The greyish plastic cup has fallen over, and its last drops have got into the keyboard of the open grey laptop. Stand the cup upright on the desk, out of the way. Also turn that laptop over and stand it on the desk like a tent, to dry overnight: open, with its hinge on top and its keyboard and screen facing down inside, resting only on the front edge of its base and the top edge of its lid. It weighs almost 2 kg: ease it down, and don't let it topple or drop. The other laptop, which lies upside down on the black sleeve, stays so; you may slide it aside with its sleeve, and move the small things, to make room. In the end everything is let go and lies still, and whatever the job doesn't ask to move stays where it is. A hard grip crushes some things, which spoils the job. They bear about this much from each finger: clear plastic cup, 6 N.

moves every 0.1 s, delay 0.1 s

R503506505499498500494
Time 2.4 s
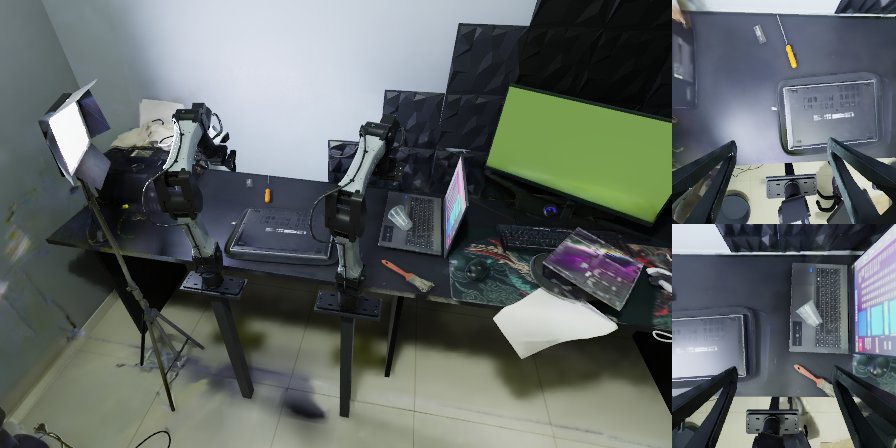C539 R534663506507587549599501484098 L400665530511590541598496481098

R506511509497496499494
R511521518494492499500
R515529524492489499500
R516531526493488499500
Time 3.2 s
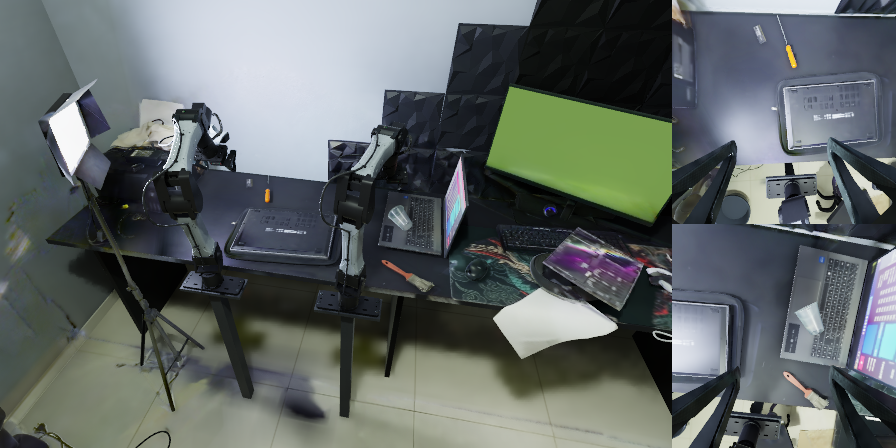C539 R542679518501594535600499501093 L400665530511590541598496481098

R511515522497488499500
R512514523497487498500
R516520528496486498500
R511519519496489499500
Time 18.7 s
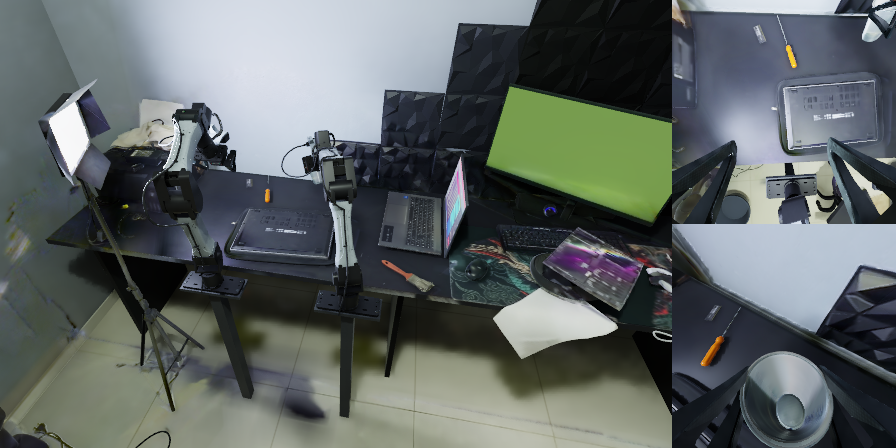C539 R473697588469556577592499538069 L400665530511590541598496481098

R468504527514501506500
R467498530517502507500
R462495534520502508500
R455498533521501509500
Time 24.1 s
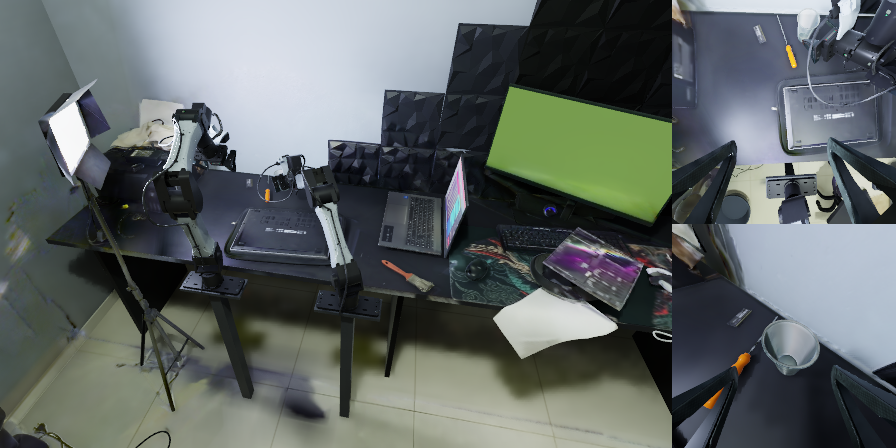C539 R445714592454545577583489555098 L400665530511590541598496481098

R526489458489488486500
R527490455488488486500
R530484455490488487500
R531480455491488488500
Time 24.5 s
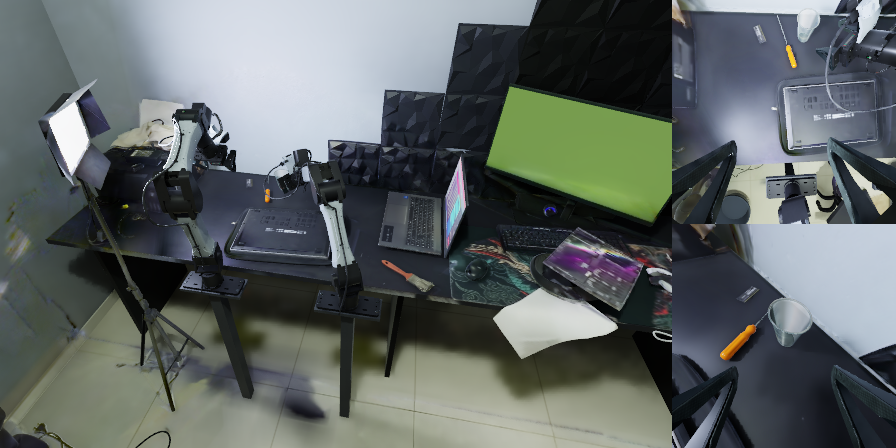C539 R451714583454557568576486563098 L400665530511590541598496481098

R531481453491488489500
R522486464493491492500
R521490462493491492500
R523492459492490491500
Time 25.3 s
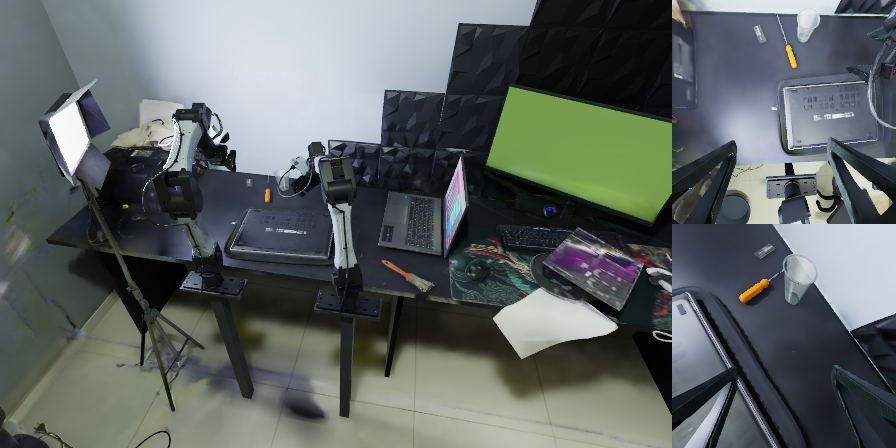C539 R468708566458573553564482575098 L400665530511590541598496481098

R529494452491489490500
R532494449490489490500
R533494449490489490500
R531496448490489490500
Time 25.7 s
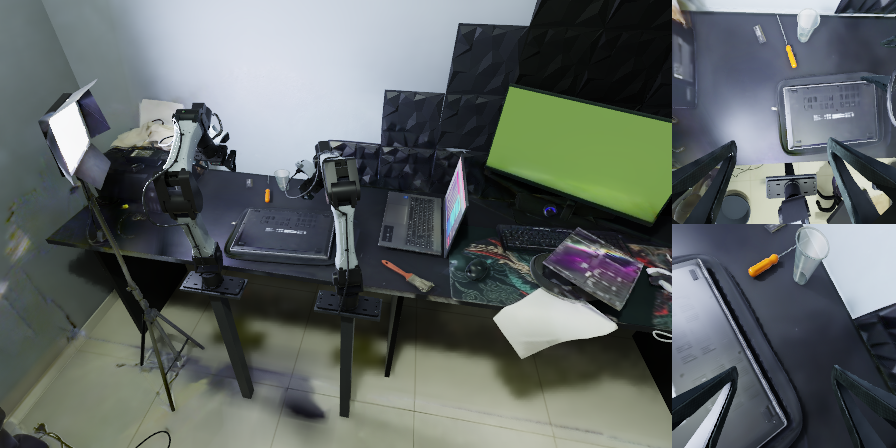C539 R477707555462581545555481581098 L400665530511590541598496481098

R531500447490488489500
R531502447489488489500
R532502449490488488500
R533504450489488487500
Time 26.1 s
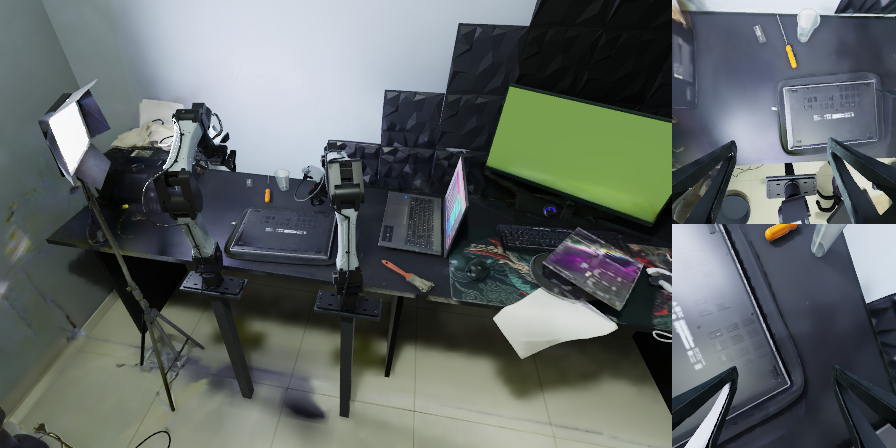C539 R485708545466587536547483587098 L400665530511590541598496481098

R534506449489488486500
R532506451489489487500
R533510451489489486500
R533512452489489485500
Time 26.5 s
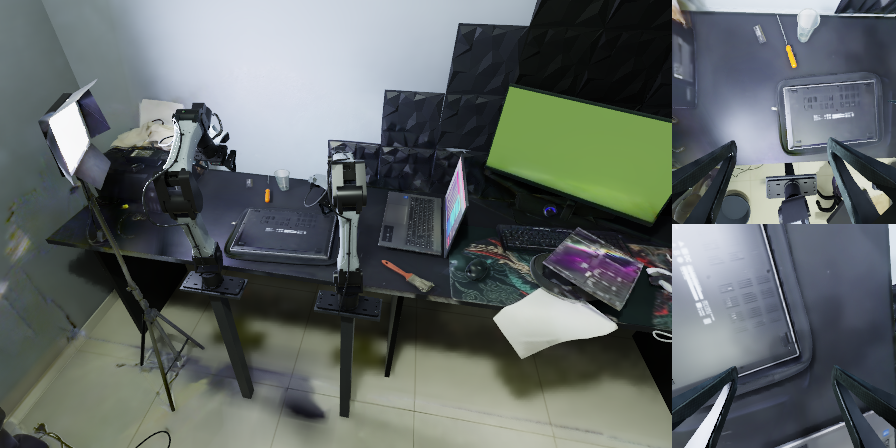C539 R496711534475593525536485592098 L400665530511590541598496481098

R529510457490490487500
R528514459489490486500
R528517461489490485500
R522514466490491488500
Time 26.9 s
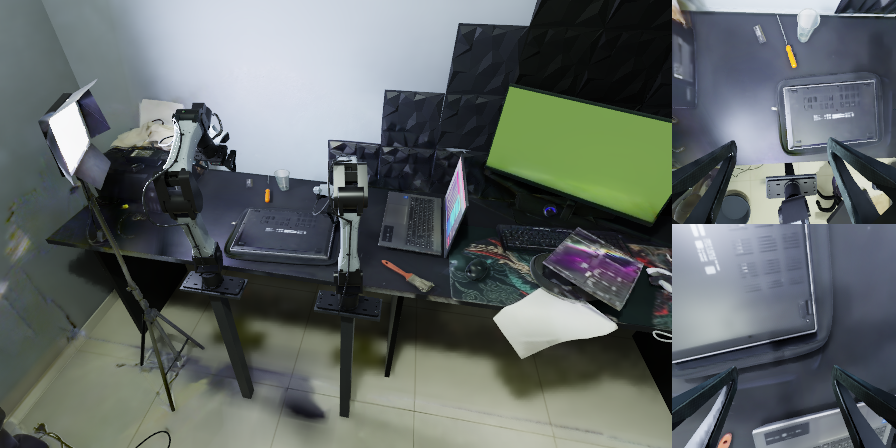C539 R504717527486598517526487596098 L400665530511590541598496481098

R518515469491492489500
R515515473492494491500
R513517473492494492500
R510511478493496494500
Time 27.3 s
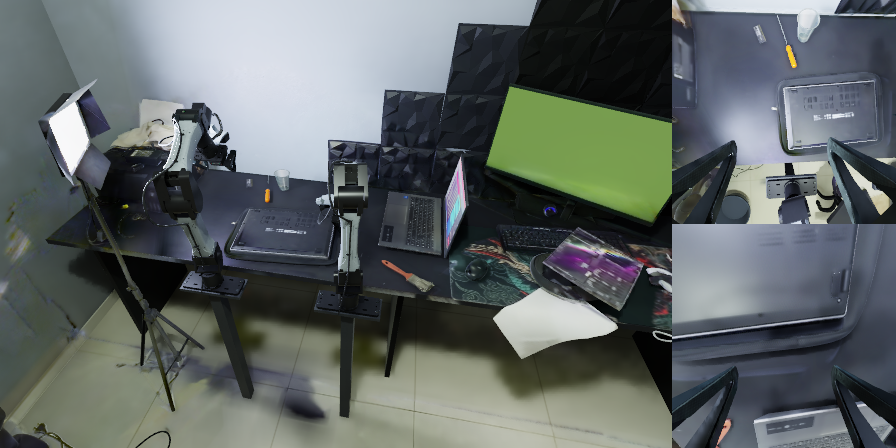C539 R508723521494599510519491598098 L400665530511590541598496481098

R507509481494497496500
R505509482494497497500
R504512479493497498500
R503512479492498499500
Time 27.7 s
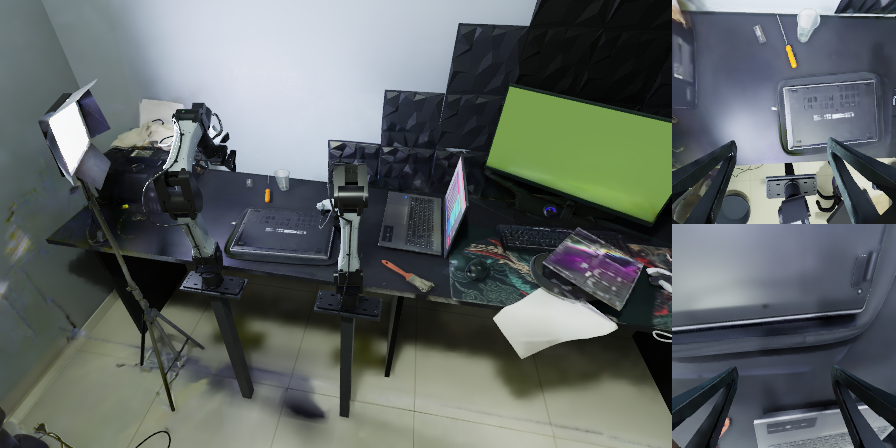C539 R509725520497599510517491598098 L400665530511590541598496481098

R503511479492498499500
R502511479492498499500
R502511477491498499500
R502510476491498499500
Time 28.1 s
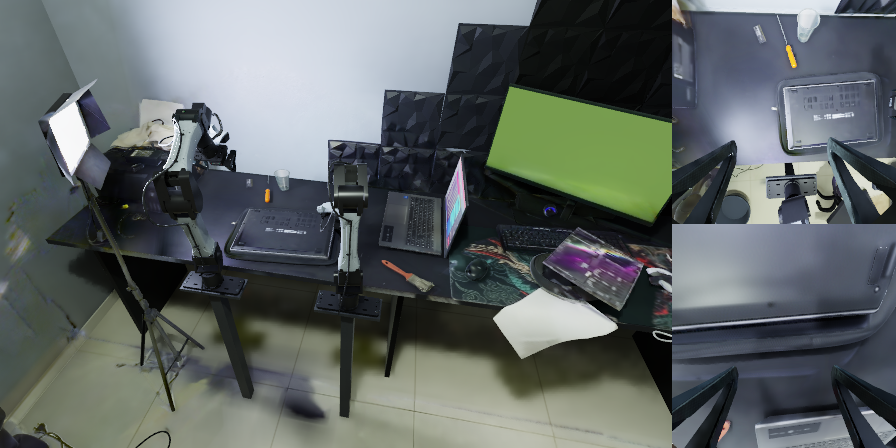C539 R510727519498600509517492598098 L400665530511590541598496481098

R502508478491499499500
R502506480492499499500
R502504481492499499500
R502504482493499500500
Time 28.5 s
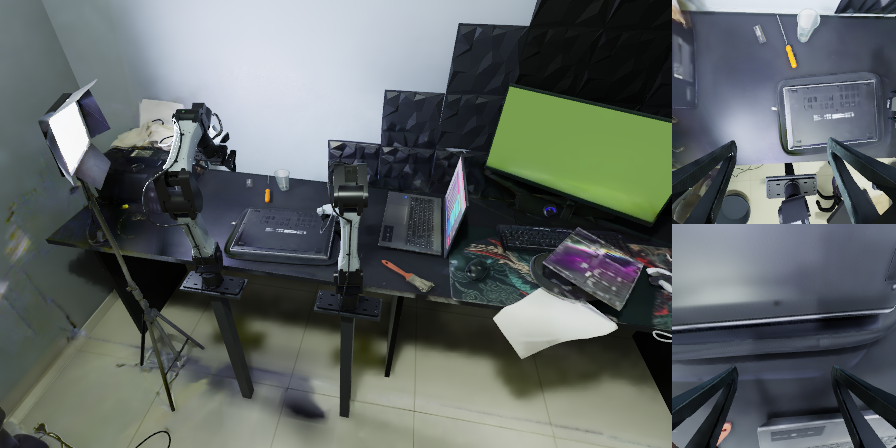C539 R510728518498600507517493598098 L400665530511590541598496481098

R502504482493499500500
R502504481493499500500
R501503482493499500500
R501501486494499500500
R500499492497499500500
R500499496
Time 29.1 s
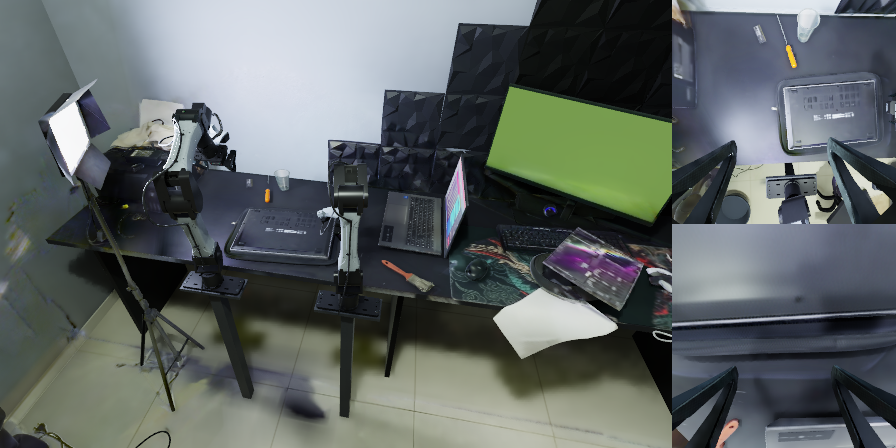C539 R510729514498600501515499599098 L400665530511590541598496481098

hold
hold
R500498501
R500498501
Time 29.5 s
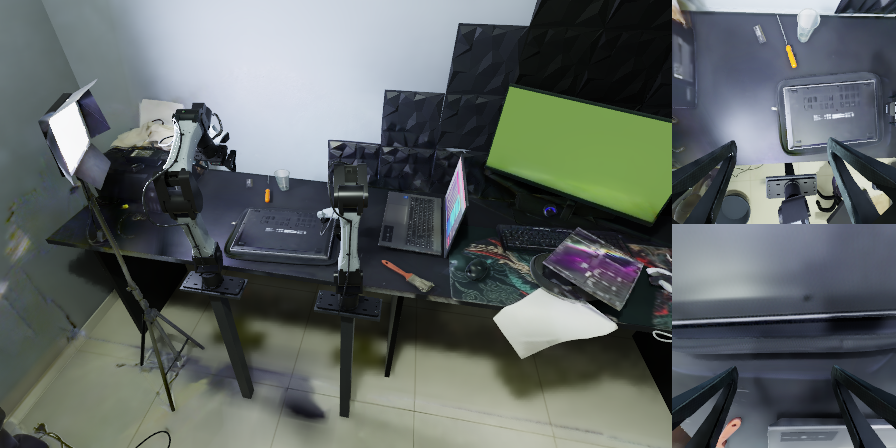C539 R510729514498600501515500599098 L400665530511590541598496481098

R500498501
R500498501
R500498501
R500498501
R500498502
R500498501
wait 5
R501504501
R502506501
R502509501
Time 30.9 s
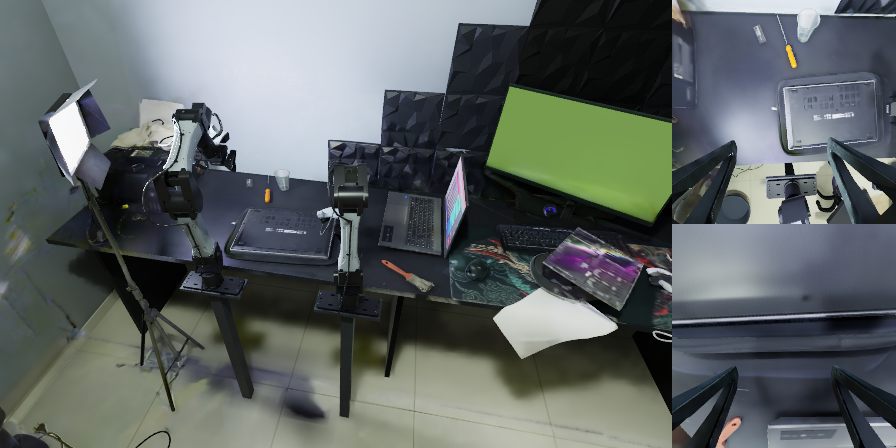C539 R510729514498600501515499599098 L400665530511590541598496481098

R502508501
R502509502
R502511502
R503513502
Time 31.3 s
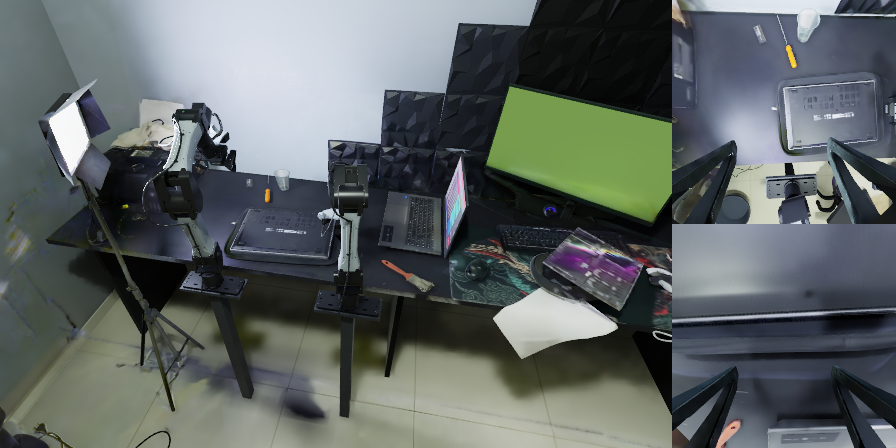C539 R511731513498600502515498599098 L400665530511590541598496481098

R502512501
R501513501
R500514502
R500515501
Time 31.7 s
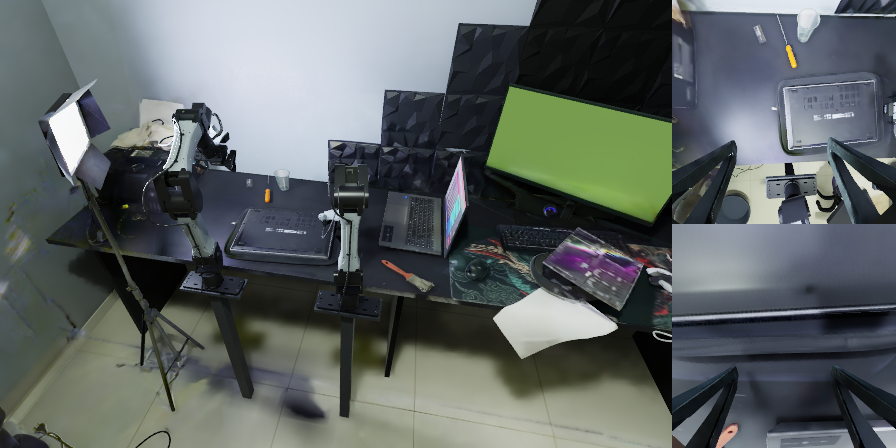C539 R511732514498600503515497599098 L400665530511590541598496481098

R500517501
R500517500
R500517500
R500517500
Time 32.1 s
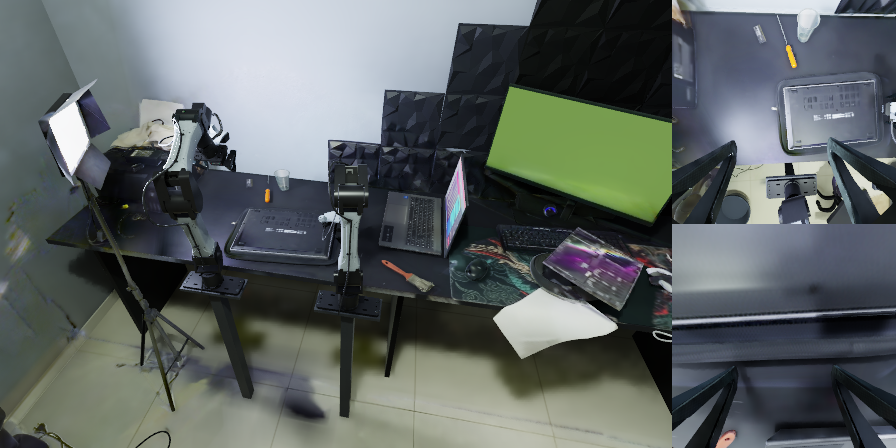C539 R511735514498600503515497599098 L400665530511590541598496481098

R500517501
R500515501
R500512501
R500500500500500500500
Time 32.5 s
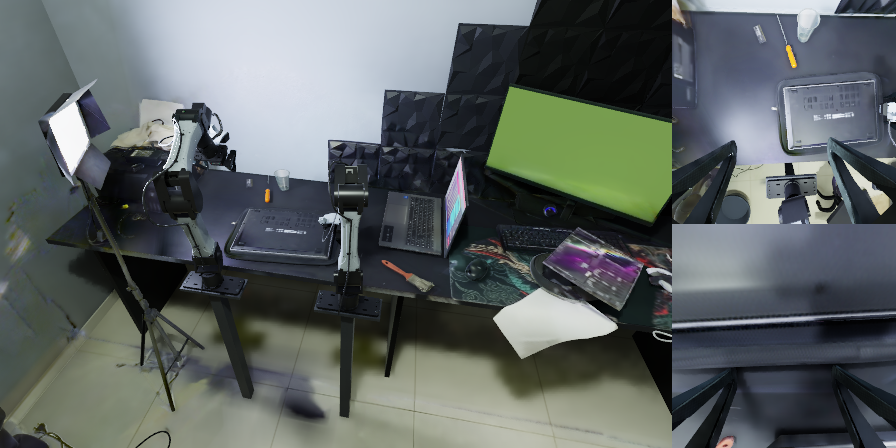C539 R511736514498600503515497599098 L400665530511590541598496481098

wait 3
R498501500499500500500
R495503500497500500500
R492505501
R490506502
R485508504
R481509505
R484510505
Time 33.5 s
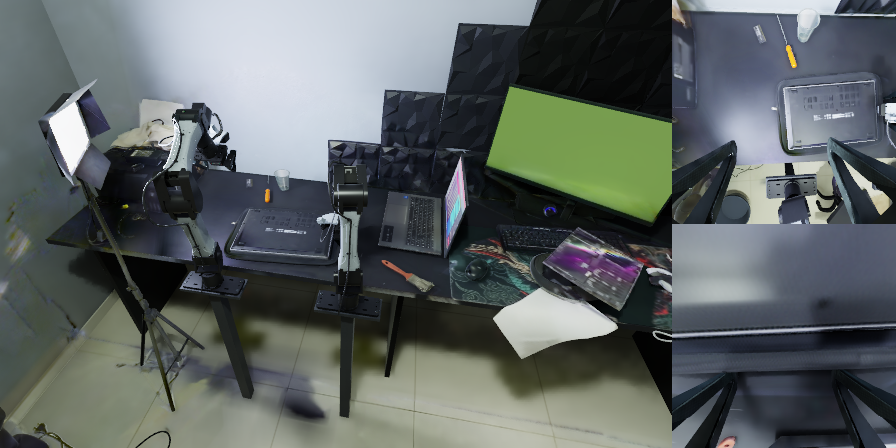C539 R510736513499600502515498599098 L400665530511590541598496481098

R480511506499501503500
R477510506499501504500
R474510507499501505500
R471510507499501506500
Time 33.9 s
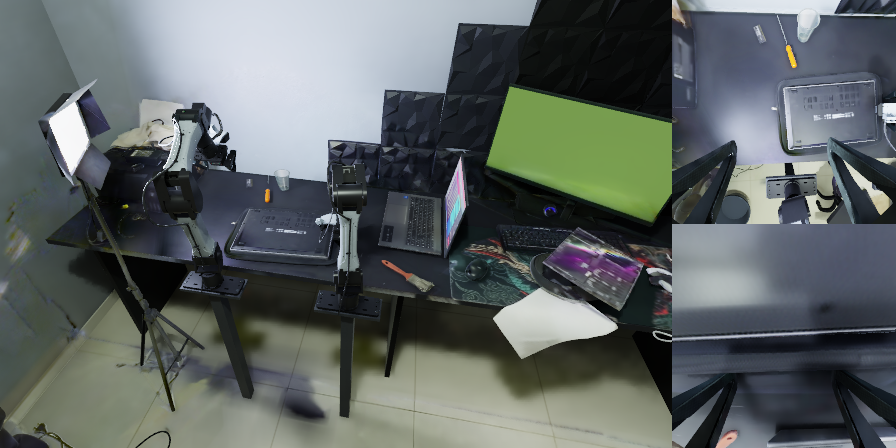C539 R510736513505600501515498599098 L400665530511590541598496481098

R471510507499501508500
R469510506499501510500
R466510507499501510500
R465510507500501510500
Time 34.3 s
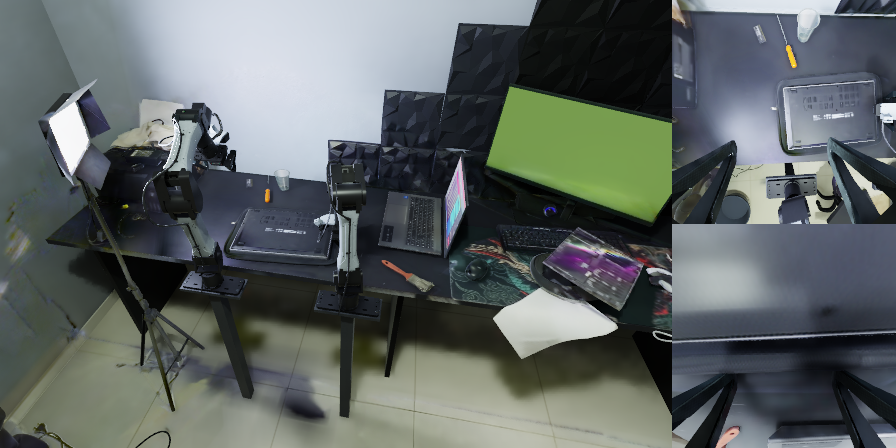C539 R509736513508600500515499599098 L400665530511590541598496481098

R466510507500500511500
R468510507500500511500
R470510507500500511500
R471510508500500511500
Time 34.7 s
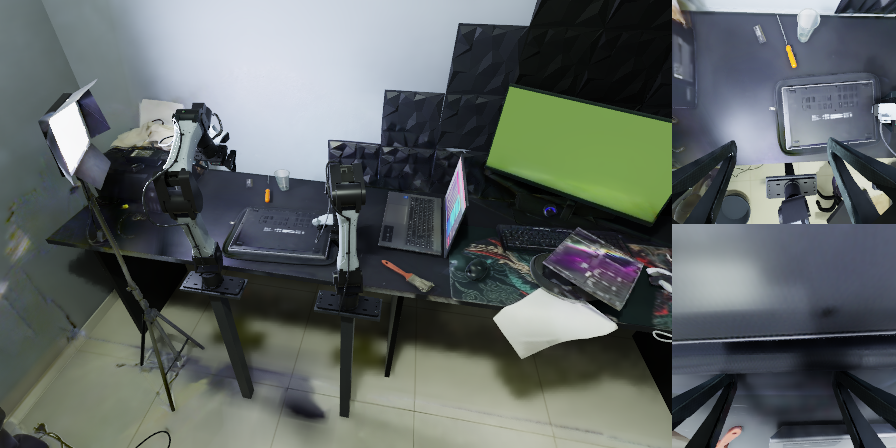C539 R508736513508600500515499599098 L400665530511590541598496481098

R500500500500500500500
hold
hold
R498500502
R498500502
R498500501
R498500502
R498500501
R498500501
R498500501
R498500501
R498500502
R498500501
R498500501
R498500501
R499500501
R499500501
R499500501
R499500501
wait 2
R496500502500500502500
R492502503501499504500
R484502505501499508500
R476503507502498512500
R465504511503497516500
R453504515504496520500
R442503517504496522500
R432502520505496523500
R426502521504497523500
R427502520503498520500
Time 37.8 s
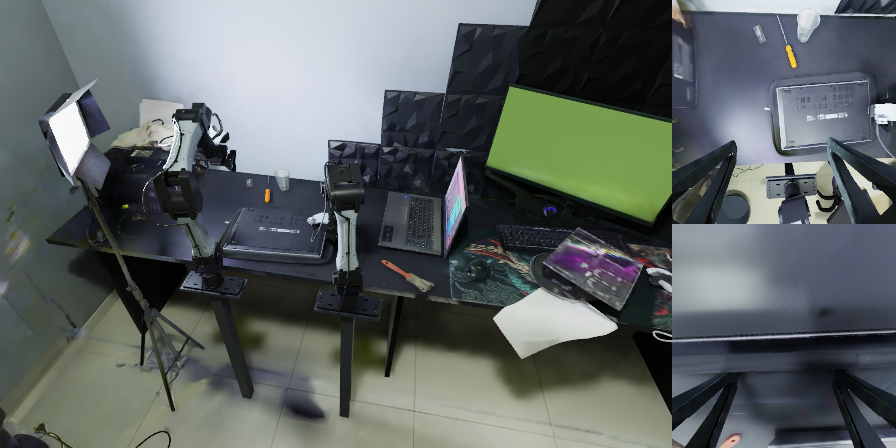C539 R501735515504600503513497599098 L400665530511590541598496481098

R432503518502500517500
R436503517501502515500
R439502517501503514500
R440504517501504513500
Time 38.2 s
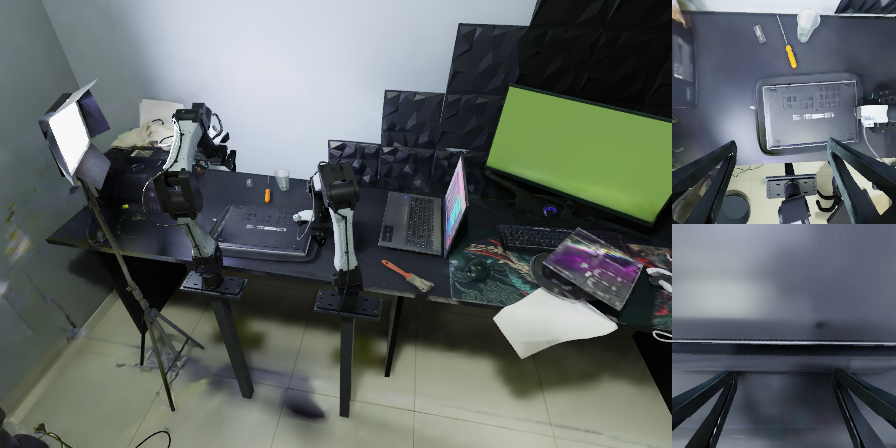C539 R484735518497600504508496600098 L400665530511590541598496481098

R439503517501504513500
R439503518502504512500
R438503518502504512500
R439502518502504512500
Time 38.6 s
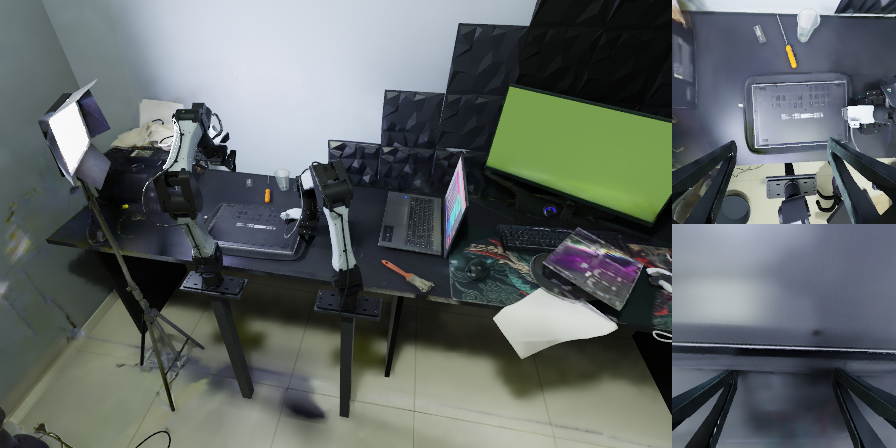C539 R474734520495600504508497600098 L400665530511590541598496481098

R439503518502504511500
R449505515501503507500
R447506512500500507500
R445506511500499507500
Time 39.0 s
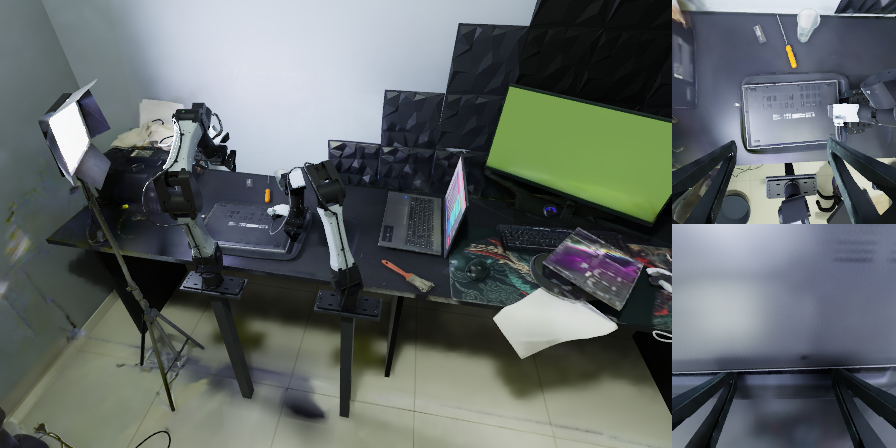C539 R460734524491599506513496599098 L400665530511590541598496481098

R447506510500499507500
R452505509500500506500
R458506507500500506500
R468505506500500506500
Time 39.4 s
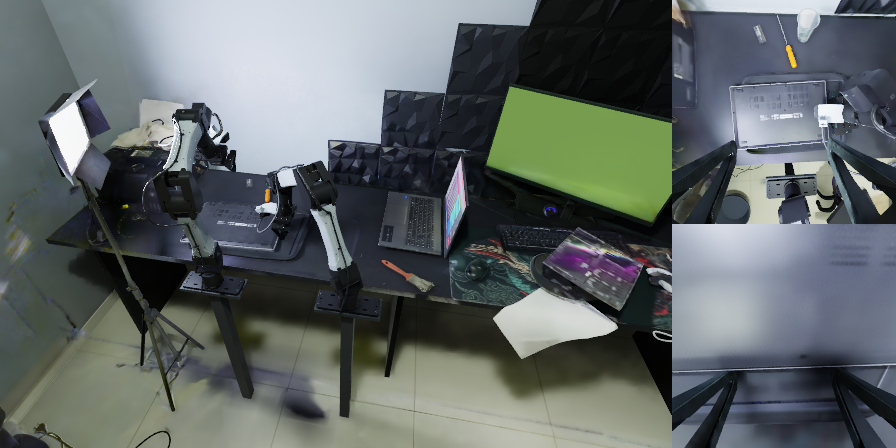C539 R448733526489599506512495599098 L400665530511590541598496481098

R471506505500500505500
R473506506500499505500
R471508506500499505500
R470508506501499505500
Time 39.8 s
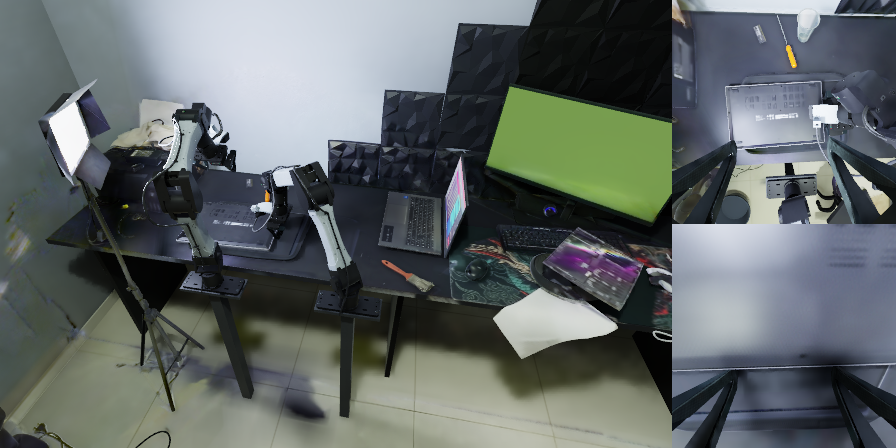C539 R445733526489599505513496599098 L400665530511590541598496481098

R470510506501499506500
R470510507501499506500
R470510507501499505500
R472510507501498505500
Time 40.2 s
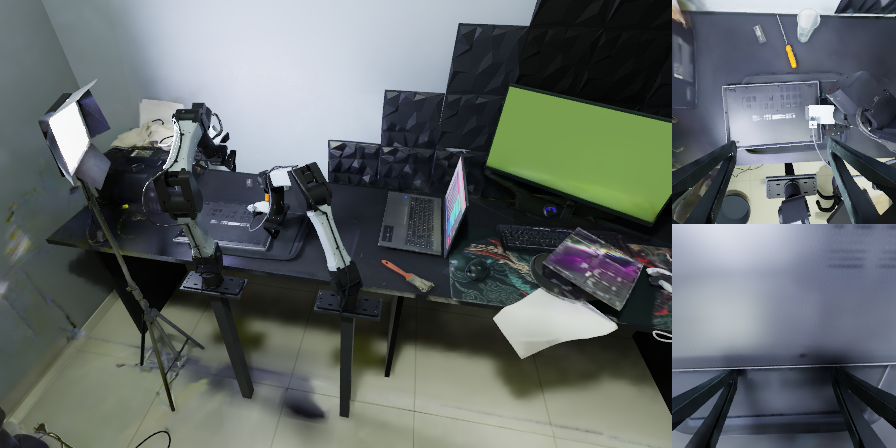C539 R442732527489599505514496599098 L400665530511590541598496481098

R475510507501498505500
R478510506501498506500
R480510506501498505500
R480511506501498505500
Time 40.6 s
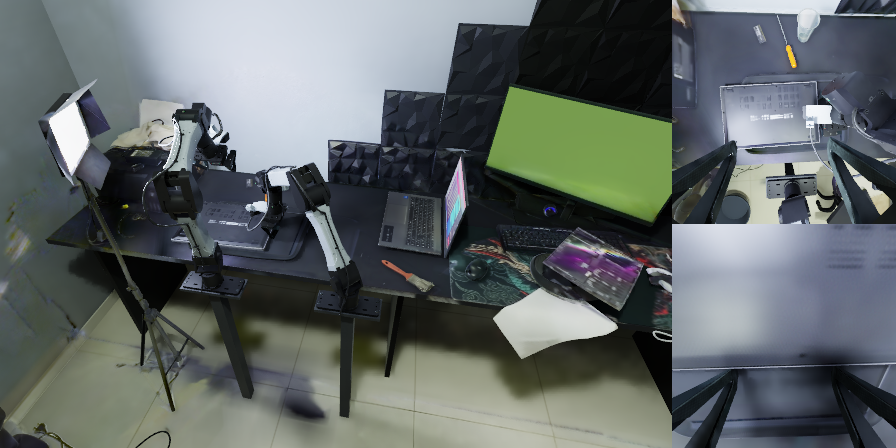C539 R441732527489599505514496599098 L400665530511590541598496481098

R500500500500500500500
R500500500
hold
hold
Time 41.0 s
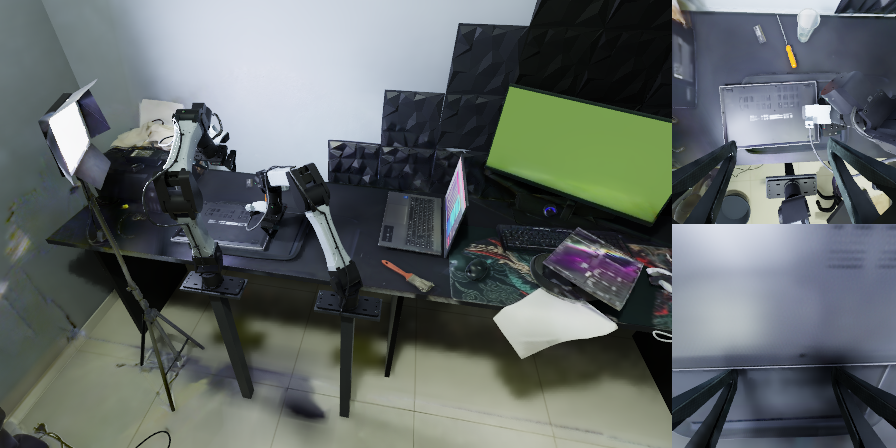C539 R440732527489599505514497599098 L400665530511590541598497481098

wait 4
R503498499 L494504502
R506495499500500501500 L488509503500501498500
R513491497500500502500 L479518506500502497500
R519487496500501503500 L472523509500504495500
R523484496 L476521511501506495500
R528481499500501501500 L477521513502508494500
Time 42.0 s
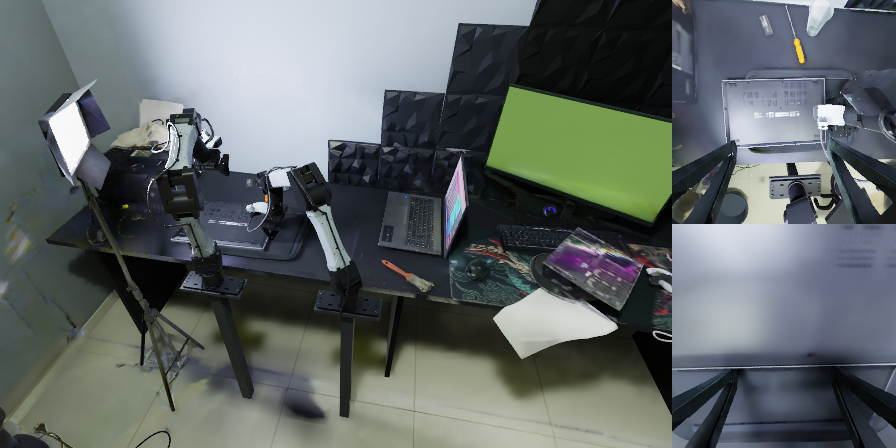C539 R441732524484599504513498599098 L390672531513591539598493484098

R534480502501501500500 L477524515502509493500
R537483501501501500500 L475526514502509493500
R538485499 L475527514502509493500
R538487498500500499500 L476528514503509492500
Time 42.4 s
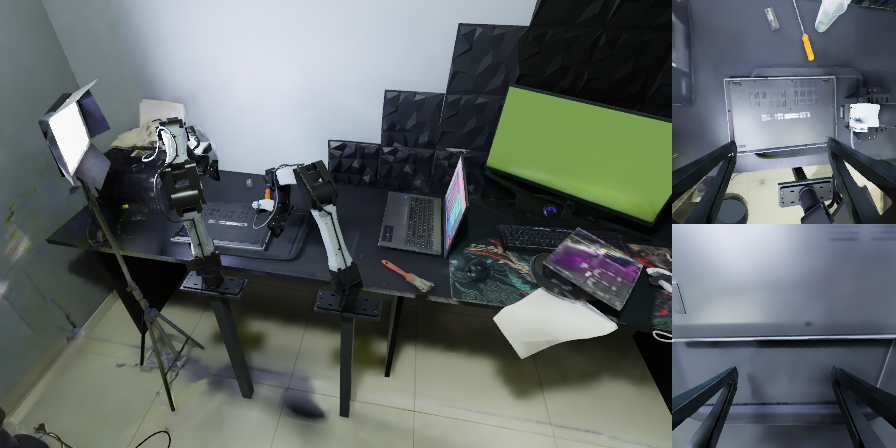C539 R447729524481598504514498599098 L381679533518591538597488481098

R537488498 L477527513503509492500
R538490497500500499500 L477529512503509491500
R538491496 L478530512503509491500
R537492496501500499500 L479530511503509491500
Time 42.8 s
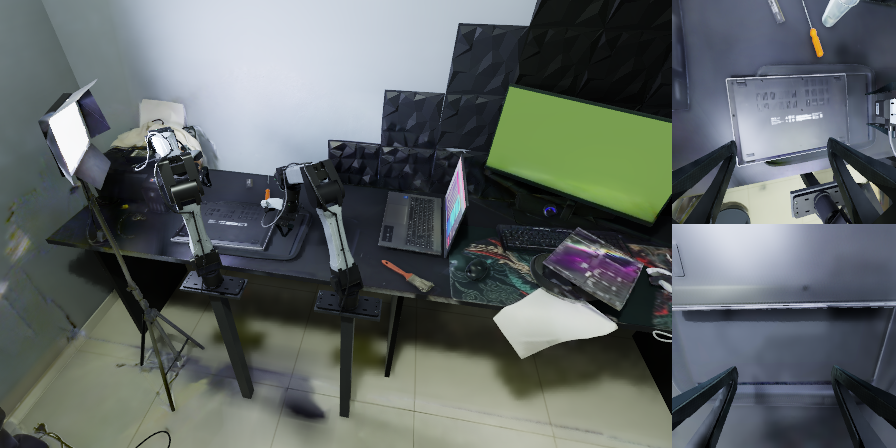C539 R455727523478598504515499599098 L370690537527589536595481476098

R537494496501501499500 L480531511503509490500
R537496496501501499500 L480532510503509490500
R536497496500500499500 L481531510503508490500
R534500497500500500500 L482530510503508489500
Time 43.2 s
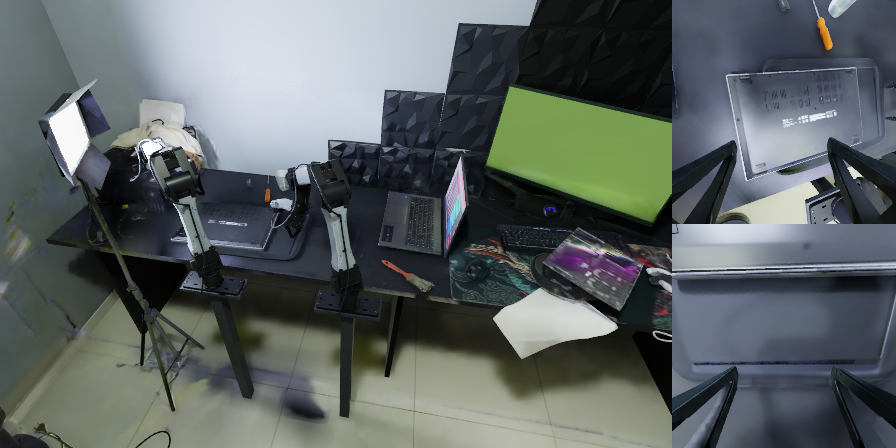C539 R462728522476597504516499599098 L363700539535587533592473472098

R533503497 L483529511504508489500
R532505495500500500500 L484528510504508489500
R527506496 L489527508504507490500
R522506497 L494523506504505492500
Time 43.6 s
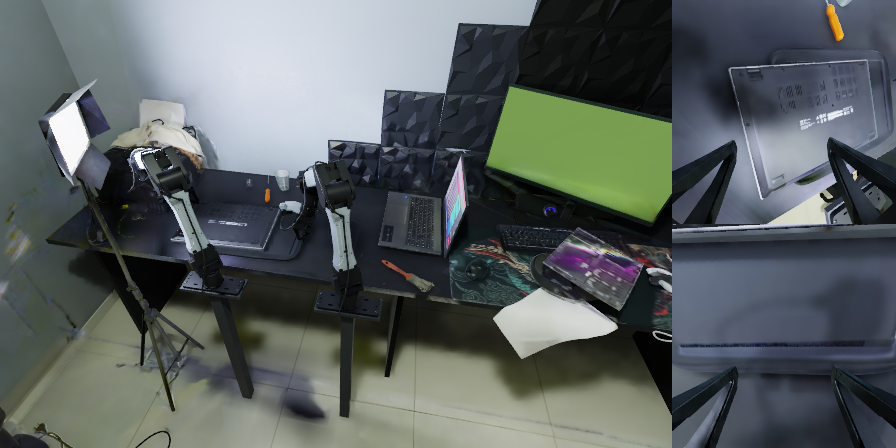C539 R470731521473596504517501599098 L355714542545584530587465466098

R518505499501500499500 L498518505504504493500
R517504498 L499514504504503494500
R518503498 L499513503503502493500
R517501498500501498500 L500511502502502494500
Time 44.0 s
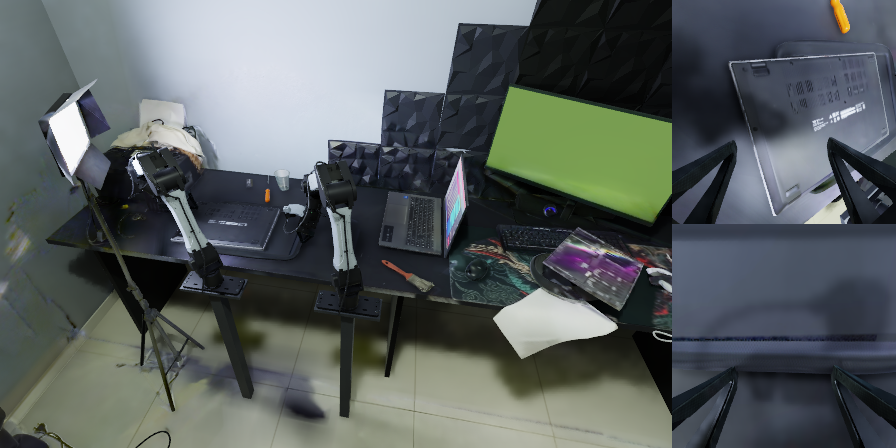C539 R471734520472596505516500599098 L353720543549582530585463463098

R516500498 L501509502502501494500
R515500498 L501506502502501495500
R515501497 L501506502502500495500
R515503497499501498500 L502507502501500495500
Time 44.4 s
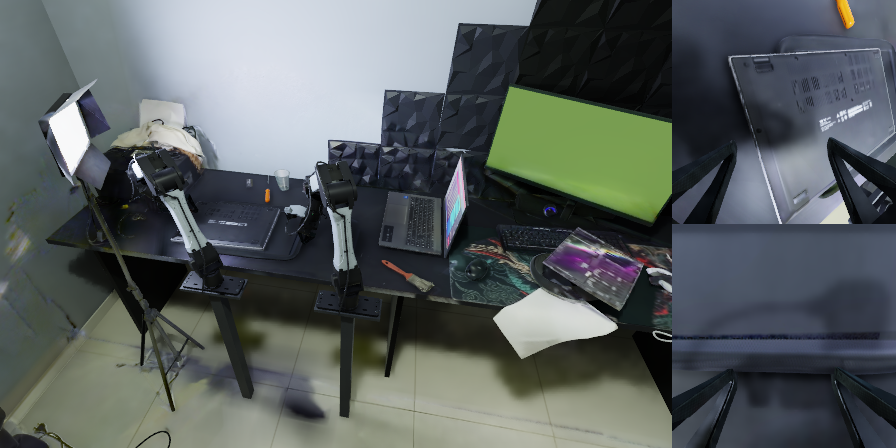C539 R472735521471595505516499599098 L353723543550582530584463461098

R515504497 L502508501501500495500
R515504497499501497500 L503506500501500494500
R515504497498501496500 L504504500501500494500
R515504497498501496500 L505502499501499494500
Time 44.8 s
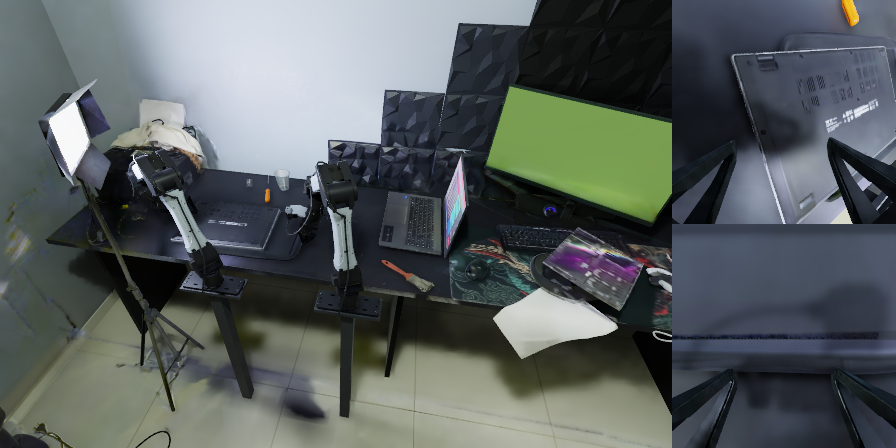C539 R472735521469595506516499599098 L352725544550581530584463461098

R515504497498501496500 L505501499501499494500
R515504497498501496500 L505501499500499494500
R514504497498501495500 L506501498500499494500
R511503496498501495500 L506501497499500495500
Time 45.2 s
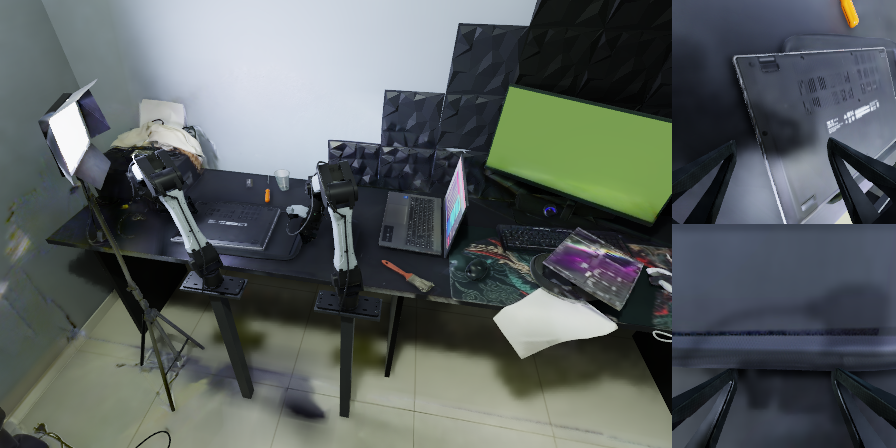C539 R474735521469595506517499599098 L352725544550580531584463461098

R507501497499500497500 L505500497499500496500
R504501497 L504500497499500497500
R503500497 L503500498
R501500498 L502500499
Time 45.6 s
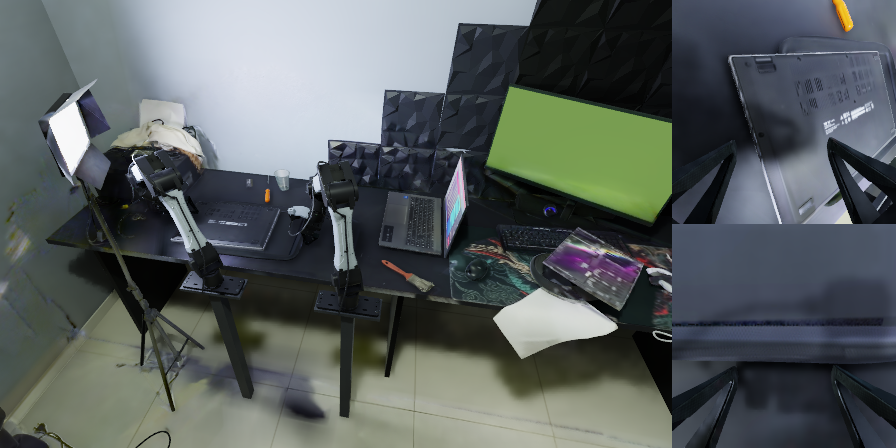C539 R475736521472596506516499599098 L353725544553579531583460461098

hold
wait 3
L500504499
L501507499
L501507500
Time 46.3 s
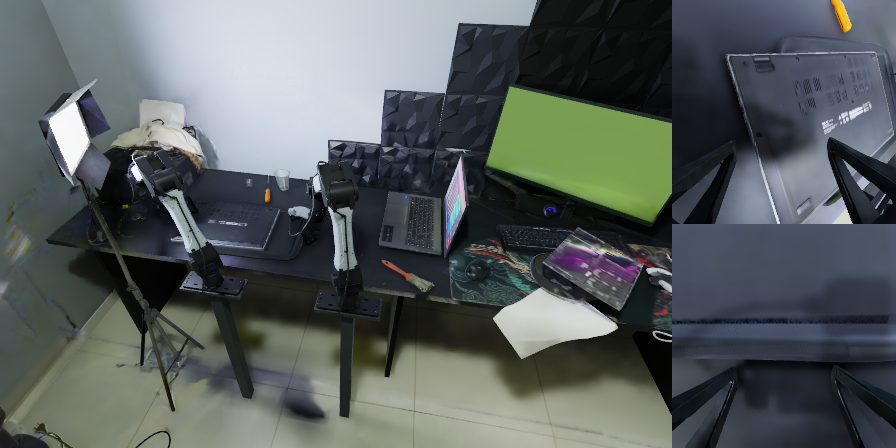C539 R475736520472596505516500599098 L353725544554579531583459461098

L499508501
L498509503
L498507503
L498508503
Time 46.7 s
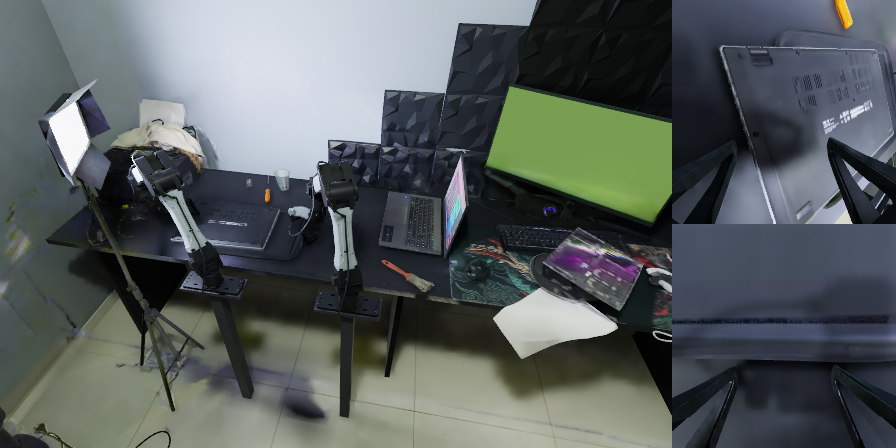C539 R475736520472596505516500599098 L354728543555578530582457462098

L498509504
L498508504
L498509503
L498509504
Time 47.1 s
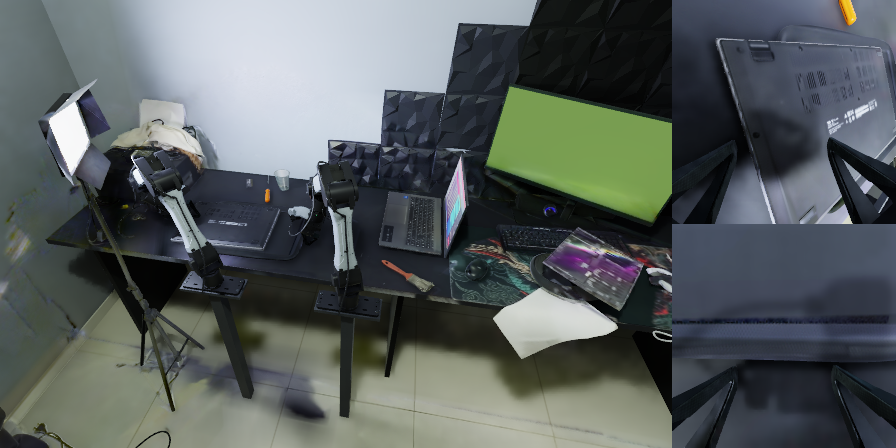C539 R475736520472596505516500599098 L354729543554578530582458462098

L498507504
L499508504
L499509504
L500500500500500500500
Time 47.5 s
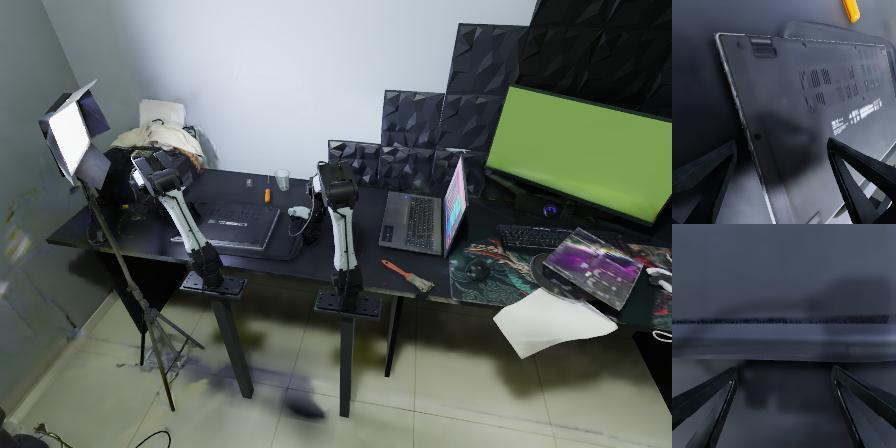C539 R475736520472596505516500599098 L354731543555578531582458462098

L500500500
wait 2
L502499500
L504497500
L509495500500500502500
L513493499
L523493497
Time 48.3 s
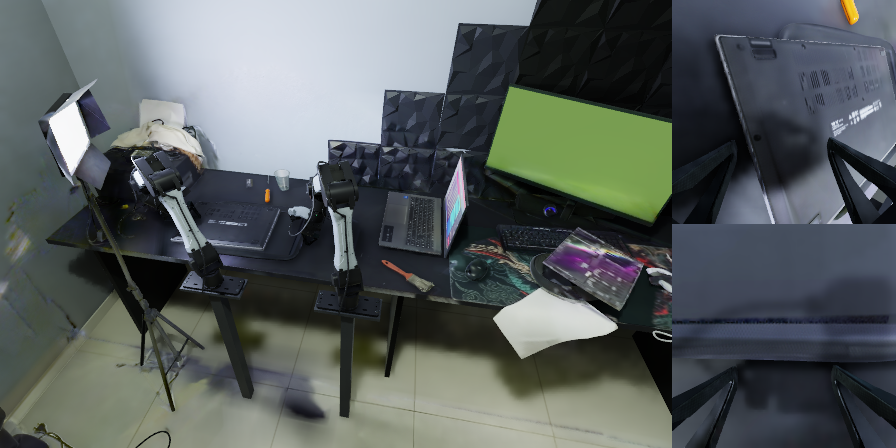C539 R475736520472596505516500599098 L355731542555578531582457462098

L529493497
L533494497501500503500
L542493495
L550492493498502497500
